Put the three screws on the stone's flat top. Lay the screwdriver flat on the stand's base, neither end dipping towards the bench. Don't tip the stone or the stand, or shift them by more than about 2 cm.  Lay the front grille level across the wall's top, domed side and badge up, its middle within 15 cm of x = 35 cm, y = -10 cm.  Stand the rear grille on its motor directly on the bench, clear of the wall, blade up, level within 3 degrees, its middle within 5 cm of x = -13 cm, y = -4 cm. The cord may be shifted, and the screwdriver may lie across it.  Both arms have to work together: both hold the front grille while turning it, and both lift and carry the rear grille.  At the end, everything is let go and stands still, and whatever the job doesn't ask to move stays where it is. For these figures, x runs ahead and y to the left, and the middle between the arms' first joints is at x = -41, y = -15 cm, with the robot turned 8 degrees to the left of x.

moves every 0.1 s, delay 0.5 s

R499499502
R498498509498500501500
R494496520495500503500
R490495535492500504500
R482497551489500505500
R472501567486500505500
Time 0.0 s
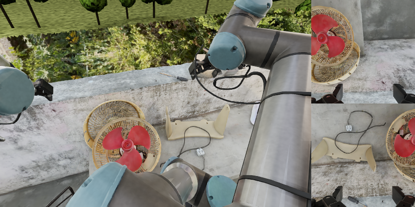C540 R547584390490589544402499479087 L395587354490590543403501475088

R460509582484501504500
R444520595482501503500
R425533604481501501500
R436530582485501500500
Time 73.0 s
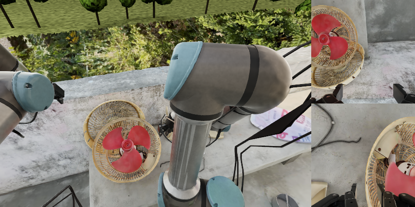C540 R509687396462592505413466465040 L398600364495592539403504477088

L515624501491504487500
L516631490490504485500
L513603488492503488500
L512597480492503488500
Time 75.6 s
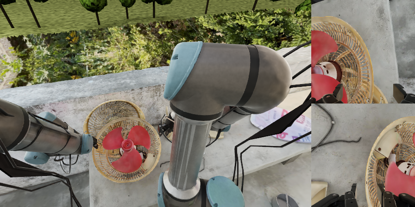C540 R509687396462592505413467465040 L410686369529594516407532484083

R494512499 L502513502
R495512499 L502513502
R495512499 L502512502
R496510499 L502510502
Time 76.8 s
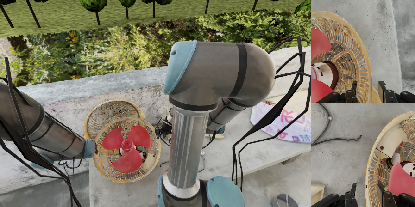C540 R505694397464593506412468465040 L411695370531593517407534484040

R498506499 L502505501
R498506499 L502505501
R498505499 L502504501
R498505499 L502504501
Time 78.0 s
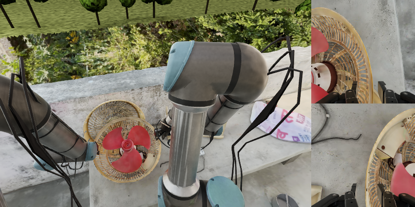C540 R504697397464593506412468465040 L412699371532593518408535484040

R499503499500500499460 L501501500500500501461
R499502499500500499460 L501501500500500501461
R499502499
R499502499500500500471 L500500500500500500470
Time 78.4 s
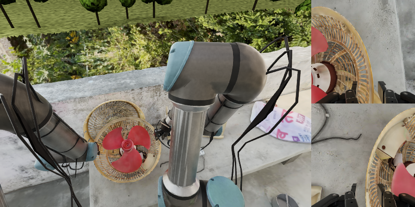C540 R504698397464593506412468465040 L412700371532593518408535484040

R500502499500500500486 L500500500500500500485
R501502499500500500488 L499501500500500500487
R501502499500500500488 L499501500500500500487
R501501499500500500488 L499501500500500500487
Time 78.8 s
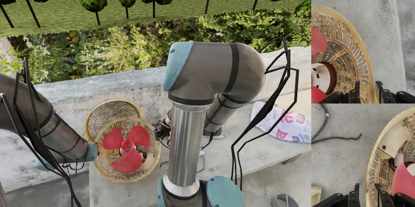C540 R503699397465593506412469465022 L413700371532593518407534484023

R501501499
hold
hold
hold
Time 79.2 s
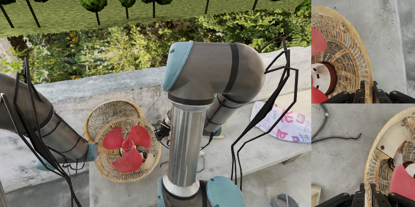C540 R503699397465593506412469464013 L413700371532593518408535484014

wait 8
R501498496 L499497497
R501495493 L499493494
R502488487 L500487487
R502483482 L500481482
R502482479499500500490 L500480480499500500490
R502483478498501500490 L500482479
R502485477 L499484479498500500490
R501490482 L499489484
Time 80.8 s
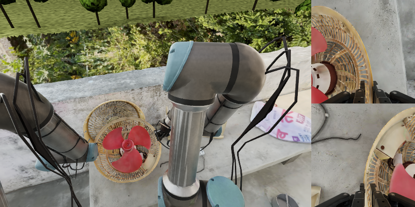C540 R503698397465593506412469464013 L413700371532593518408535484014

R501493482497501499490 L499492484497501500490
R501496481497501499490 L499494483497501500490
R501497479496501499490 L498496481496501500490
R500498482496501499490 L498497484497501500490
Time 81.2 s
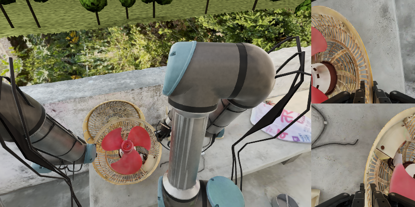C540 R504694392465593505412469465013 L413696366532593517408535484014

R500501481496501499490 L498499483496501500490
R500503480495501499490 L498500483495501499490
R500504478495501499490 L498502482495501499490
R500504481495501499490 L498502484495501499490
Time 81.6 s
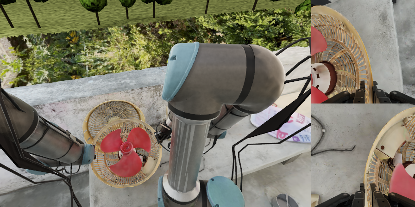C540 R504692387465594503412468466013 L413694362532593515408535484014

R500505480495501499490 L498503483495501499490
R500505480495501499490 L497503483495501499490
R500506478495501499490 L497504482494501499490
R500505481495501499490 L498503484495501500490
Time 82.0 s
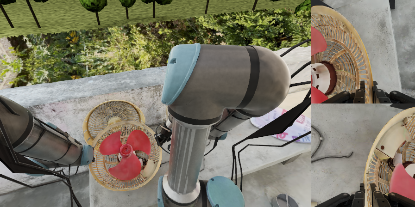C540 R504692382466594500411467468013 L413693358533594511408534483014

R500506480495501498490 L498504483495501500490
R500506479495501498490 L497504483495501500490
R500506478494502498490 L497505482495501500490
R500506480495501499490 L497504484495501499490
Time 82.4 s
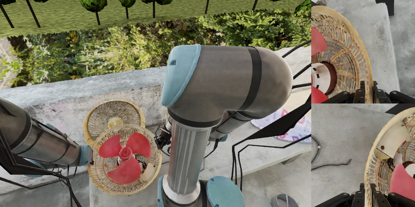C540 R504693378466594496411467470013 L413694354534594507408535482014

R500506481495501499490 L497504484495501499490
R500505482495501499490 L498503485495501499490
R500505482495501499490 L498503485495501499490
R500505483496501499490 L498503486496501500490
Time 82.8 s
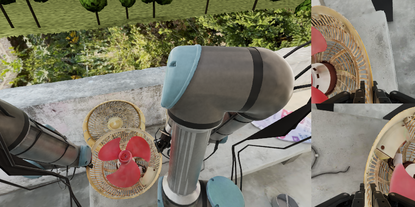C540 R504695373467594493410467472013 L413695349535594503408535482014

R500504484496501499490 L498503487496501500490
R500504486497501499490 L498503488497501500490
R500504487497501499490 L498503489497501500490
R500503488497501499490 L498502490497501500490
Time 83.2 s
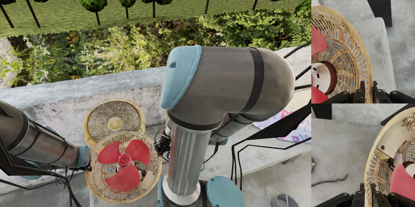C540 R504696368468594489410466474013 L412696346536593498408535481014

R500503489497501499490 L498502491
R501503490 L498502492497501500490
R501503491 L498502493
R501502492498501499490 L498502493
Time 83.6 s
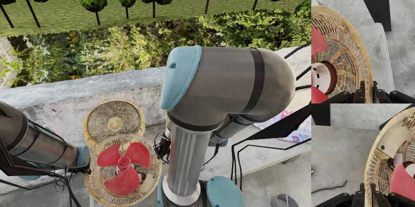C540 R504697364469594486409466476013 L412697342536593495408535481014

R501502493 L499501494498500500490
R501502493498501499490 L499501495
R501502494 L499501495
R501502495 L499501496
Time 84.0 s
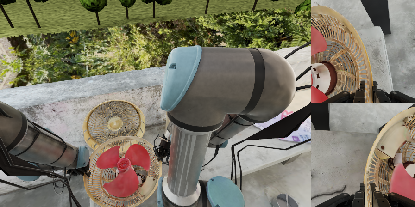C540 R504698361469594484409466477013 L412698340536593492408534480014

R501502495 L499501496499500500490
R500501495499500500490 L499501496
R500501496 L499501496498501500490
R500501496 L499501496
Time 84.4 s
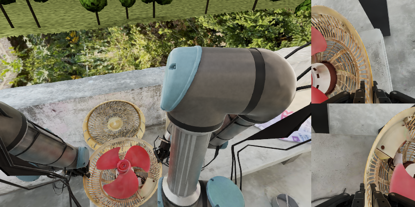C540 R504698360469594483408466478013 L412698339537593491408534480014

R501501496498500500490 L499501496
R501501496 L498501497
R500501495498500500491 L499501498
R500502495 L499501498499500499490
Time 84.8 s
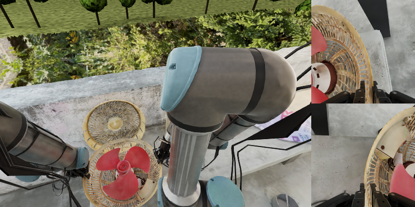C540 R504699358469593482408466479013 L412698338537592490408534480014

R500502496 L499501497
R500500500 L500500500500500500490
L500500500
hold
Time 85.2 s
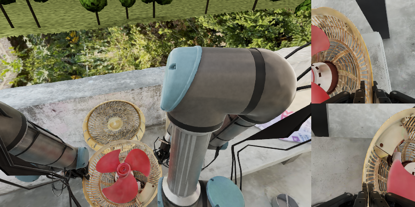C540 R504699358470593481408466479002 L412699337537592489408534480014

hold
hold
hold
hold
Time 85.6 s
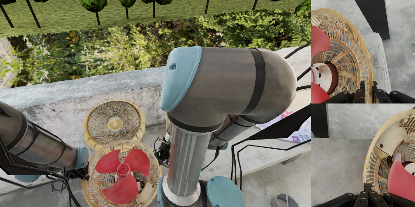C540 R504699357470593480408466479000 L412699336537592488408534480014

hold
R500501499500500500539
R500500499501500500539
R500500500501500500539
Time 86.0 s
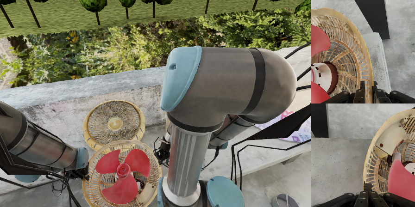C540 R504699357470593480408466480000 L412699336537592489408534480014

R500500499501500500539
R500500500500500500529
R500500500500500500514
hold
hold
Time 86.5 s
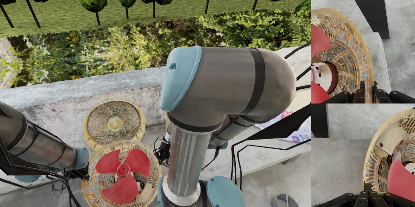C540 R504699357470593480408466480005 L412699336537592489408534480014

hold
hold
hold
hold
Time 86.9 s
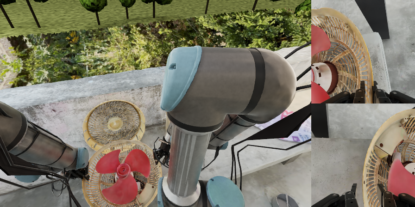C540 R504699357470593480408466479039 L412699336537592489408534480014

hold
R500502500
R499504499
R499506499
R499507499
R499506498
R499505498
R499505498
R499505498
R499505498
R499505499
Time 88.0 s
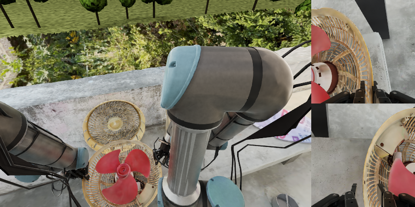C540 R504700357470593480408466479039 L412699336537592489408534480014

R499504499
R499504499
R499504498
R499503498
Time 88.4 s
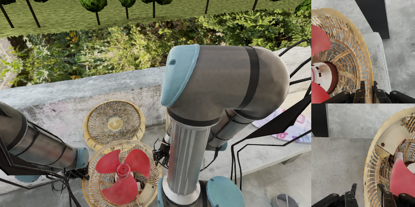C540 R504701357470593480408466479039 L412699336537592489408534480014

R499503498
R499504499
R499504499
R499504499
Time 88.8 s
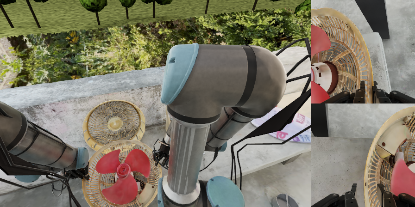C540 R504702357470593480408466479039 L412699336537592489408534480014

R499504499
R499504498
R499503498500500500461
R499502499500500500461
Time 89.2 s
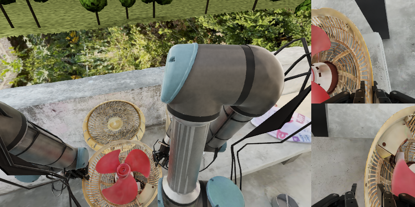C540 R503703357470593480408466479039 L412699336537592489408534480014

R499501499500500500461
hold
R499500499500500500471
R501499499500500499486
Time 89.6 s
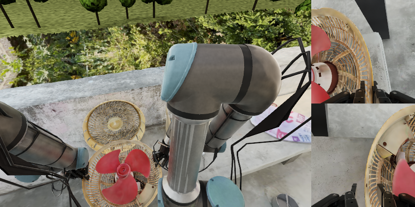C540 R503704357470593480408466479039 L412699336537592489408534480014

R501499499500500499487
R501499499500500500487
R501499500500500500487
hold
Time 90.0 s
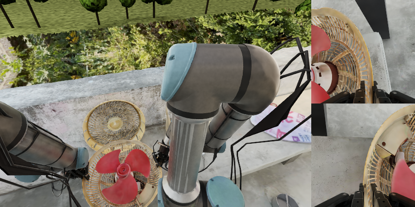C540 R502704356469593480408465479014 L412699336537592489408534480014

hold
hold
hold
hold
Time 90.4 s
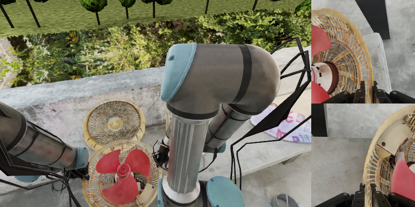C540 R503704356470593480408466479013 L412699336537592488408535480014

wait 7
R500498501 L500502502500500500490
R500497502500500498490 L500502502500500499490
R500495502 L500502503
R501494503 L500502503499500498490
R501494503500500498490 L501501503
R501494502 L501501502
R500494502500500498490 L501501502499500498490
R500495502
R500495502499500498490
R500495502 L500501502499500498490
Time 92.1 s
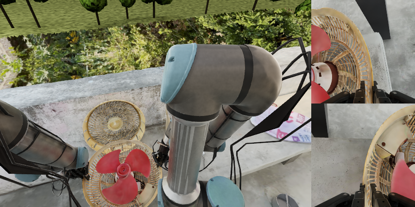C540 R503703356471593479408467480013 L412699336538592488409535480014

R500495502
R500495502500500498490
R500495502 L501501502499500498490
R500496502
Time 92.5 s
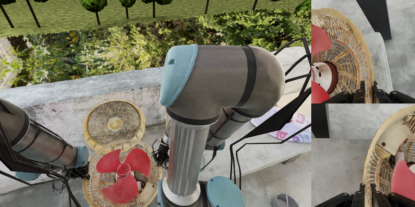C540 R503702356472594479407468480013 L412699337539591487409536480014

R500496502500500498490
R500496502 L501500501500500498490
R500496502
R500496502
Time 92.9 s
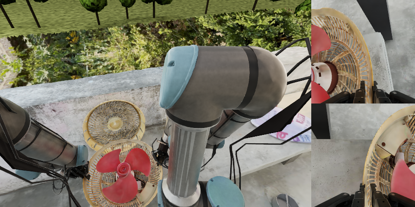C540 R503701357474594479407469480013 L412700337541590487410538479014

R500497502
R500498501
hold
hold
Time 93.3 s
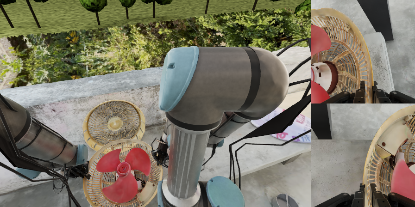C540 R503700357475594478407471480013 L412700338542590486410539479014

hold
R500500501 L500501500
R500501501 L500502500
L500502500
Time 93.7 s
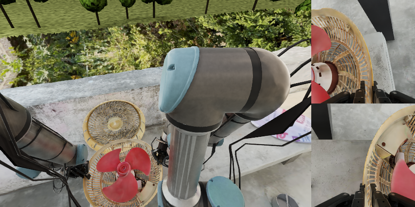C540 R503700357476595478406471480013 L412700338543589487411540479014

R500502501 L500503500
R500503500 L500504500
R500503500 L500504499
R500503500 L500504499
R499504500 L500504499
R499503500 L500503499
R499504500 L500504499
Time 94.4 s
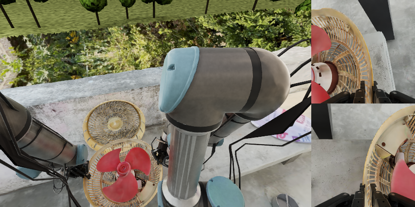C540 R503700358476595479406471480013 L412700338543589487411540479014

R500504499 L500504499
R500503499 L500504499
R500504499 L500504499
R500504499 L500504499
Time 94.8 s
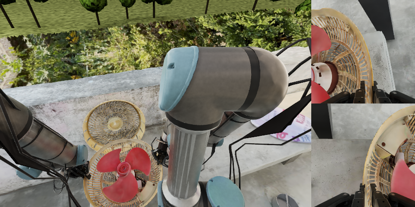C540 R503700358476595479406471480013 L412701338543589487411540479014

R500503499 L500503499
R500504499 L500504499
R500504499 L500504500
R500500500 L500500500
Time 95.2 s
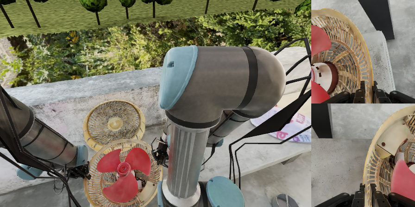C540 R503701358476595479406471480013 L412702338543589487411540479014

R500500500 L500500500
R500499499 L499499500
hold
hold
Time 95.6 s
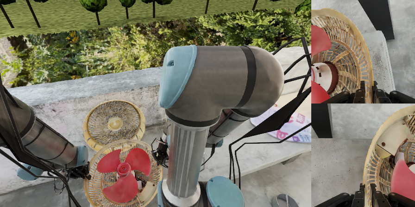C540 R503702358475595479406471480013 L412702338543589487411540480014

hold
hold
hold
hold
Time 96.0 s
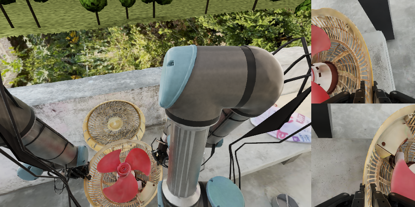C540 R503702358475595479406471480013 L412702338543589487411540479014

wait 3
R501499501501500500524 L500500499501500500524
R501499501501500500524 L500499499501500500524
R501498501501500500524 L499499499501500500524
R501498501500500500524 L499498499500500500524
R501497500500500500519 L499497499500500500520
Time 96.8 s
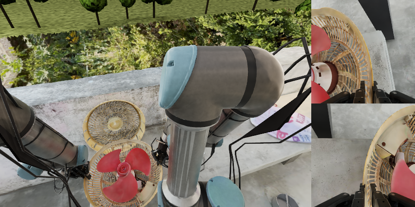C540 R503701358475594478406471480013 L412702338543589487411540479014

R501496500 L499496499
R503490502 L496491501
R505485503 L494486502
R506470508500496500500 L487473506498497499500
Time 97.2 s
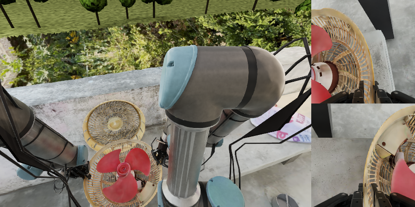C540 R503701358475595479406471480034 L412702338542590488410540480033

R507457513501492500500 L480461510496494498500
R502454517502485499511 L477459514491487496511
R497454520503479499511 L477460516488482495511
R493458521504474499518 L478464518485478494518
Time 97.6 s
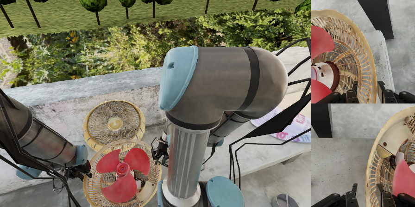C540 R503700358475595479406471480037 L411700338542590487410540480037

R490461522505470499518 L480468518484475493518
R488463522505469499519 L480471519483474493519
R487464522505468499515 L481473519483473492514
R487465522505468499518 L481473519483473492518
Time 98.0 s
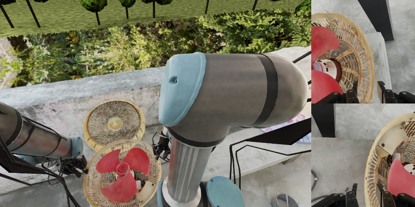C540 R505691361477595478408471474037 L407693341544589487412540474037

R487466522505467499514 L481474519483473492514
R487466523505467499518 L481474520482473493518
R487466523505467499514 L481474520482473493515
R487466523505468498517 L481473520482473493518
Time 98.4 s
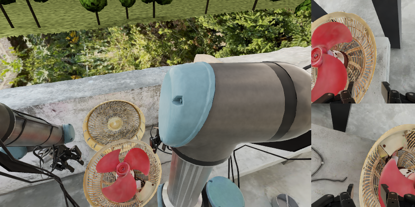C540 R502682367483596477416474452053 L402685345552584486422540453054

R487466523505468498514 L481473520482473493515
R488470520504472498514 L483476518484476493515
R490474517503475499511 L485480516487479494511
R493482512502483499507 L490486511491486496507
